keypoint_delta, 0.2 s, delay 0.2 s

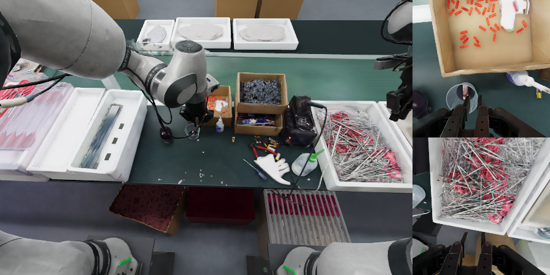R 596 466 357, 9 90 -42, 98 0 21, 25. L -48 619 448, 1 100 3, 99 0 -13, 17. Camera 702, -2 85 52, 100 2 0

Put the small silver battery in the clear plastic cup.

R500500500495500499504500501 L573489478503500503494500503
